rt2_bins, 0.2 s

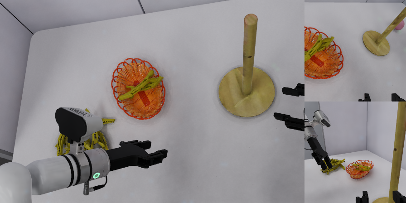R 375 -113 164, 35 88 -31, 93 -37 -1, 49. L 302 161 114, 32 -56 -77, -48 -79 38, 46. Camera 144 -12 863, 33 22 -92, 2 -97 -22

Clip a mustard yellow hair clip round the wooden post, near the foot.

0 134 127 144 134 125 127 59 129 137 137 141 145 145 70
